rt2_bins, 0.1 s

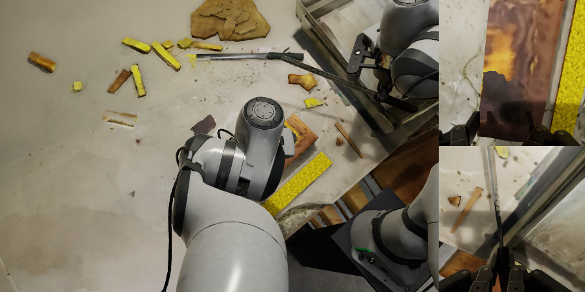R 280 -539 137, -25 -15 -96, 51 -86 0, 17. L 355 -130 85, -3 2 -100, -98 -18 2, 63. Camera 233 58 943, 24 -19 -95, -61 -79 0

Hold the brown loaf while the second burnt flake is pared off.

0 128 128 128 128 128 128 255 128 128 128 128 128 128 79
